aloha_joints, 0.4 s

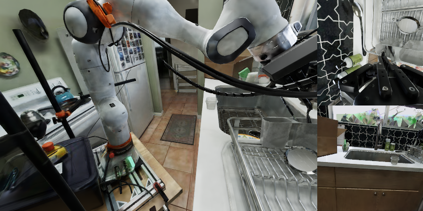R joints 0 -2 -49 -119 -2 154 -88, 517 446 220, 45 39 -80, -60 -53 -60, 8. Camera 572 -78 410, -77 46 -44, 56 82 -13
[-0.008, -0.041, -0.847, -2.082, -0.042, 2.693, -1.543, 0.09]

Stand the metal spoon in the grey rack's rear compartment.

[-0.008, -0.035, -0.854, -2.141, -0.014, 2.766, -1.567, 0.00]
